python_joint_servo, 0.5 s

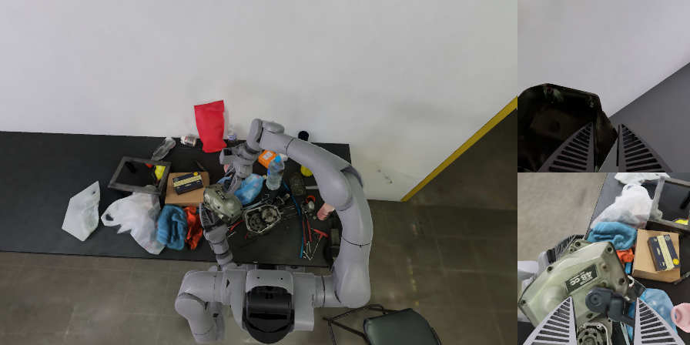R joints 55 1 -132 -78 99 -24 60, 422 175 475, -16 41 -90, 97 23 -7, 77. L joints 117 -6 -6 -93 -116 60 -70, 345 272 423, 61 26 75, -55 82 16, 29. Camera -97 23 1524, 48 2 -88, 4 -100 0
right.servo_j([0.954, 0.012, -2.304, -1.364, 1.730, -0.416, 1.053])
right.gripper.move(0.077)
left.servo_j([2.040, -0.102, -0.099, -1.621, -2.020, 1.044, -1.226])
left.gripper.move(0.029)

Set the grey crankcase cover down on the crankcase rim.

right.servo_j([0.942, 0.010, -2.300, -1.386, 1.740, -0.408, 1.018])
left.gripper.move(0.000)
